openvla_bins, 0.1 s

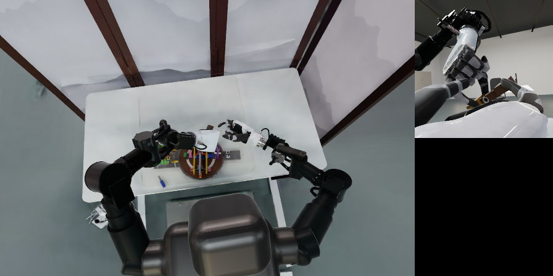R 60 -28 1018, -84 10 -53, -37 -82 43, 39, tips -32 126 186, -37 179 193, -34 130 137, -57 133 135, -75 133 133. L -8 21 1036, -20 11 97, 92 35 15, 28, tips 48 128 182, 54 171 190, 48 129 136, 70 130 131, 89 132 128. Camera 1244, -2 -36 -93

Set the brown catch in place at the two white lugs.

127 127 127 141 130 124 103 128 128 128 128 128 128 128 128 128 128 128 128 128 128 128 128 128 128 128 128 127 0 128 128 128 128 128 128 128 128 128 128 128 128 128 128 128
